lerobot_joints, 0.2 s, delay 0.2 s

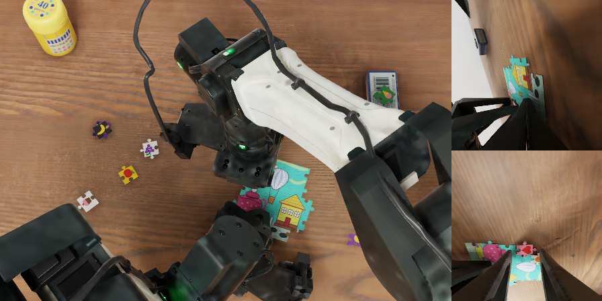R joints 39 134 102 -60 0 -37, 340 30 18, -1 -2 -100, 97 -23 -1, 35. L joints -48 106 21 48 -16 79, 275 16 12, 71 -37 -59, -51 29 -81, 0. Camera 5 1 850, 39 7 -92, 6 -100 -5
{"right_j1.pos": 39.4, "right_j2.pos": 133.6, "right_j3.pos": 102.4, "right_j4.pos": -59.7, "right_j5.pos": 0.5, "right_j6.pos": -37.5, "right_grip.pos": 39, "left_j1.pos": -47.5, "left_j2.pos": 106.3, "left_j3.pos": 20.5, "left_j4.pos": 47.6, "left_j5.pos": -16.1, "left_j6.pos": 78.8, "left_grip.pos": 0}

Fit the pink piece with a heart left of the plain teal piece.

{"right_j1.pos": 39.4, "right_j2.pos": 131.8, "right_j3.pos": 102.2, "right_j4.pos": -59.7, "right_j5.pos": 0.2, "right_j6.pos": -37.5, "right_grip.pos": 39, "left_j1.pos": -47.2, "left_j2.pos": 107.8, "left_j3.pos": 19.5, "left_j4.pos": 44.6, "left_j5.pos": -14.4, "left_j6.pos": 78.8, "left_grip.pos": 0}
